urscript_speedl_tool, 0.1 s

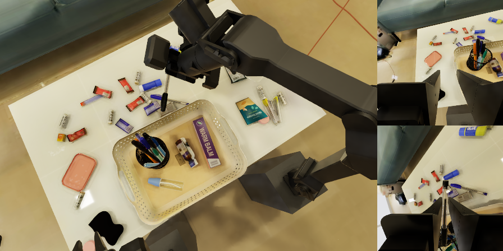R -46 459 262, -57 79 22, 81 59 -3, 7. L -170 385 -108, -40 70 59, 89 14 43, 26. Camera 651, 0 97 26, 100 0 0

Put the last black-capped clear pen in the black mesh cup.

speedl(in_tool([-0.124, -0.161, -0.100, 0.67, 0.21, -1.27]), a=5) # right
rq_move(255) # right
speedl(in_tool([0.000, 0.000, 0.000, 0.00, 0.00, 0.00]), a=5) # left
rq_move(177) # left
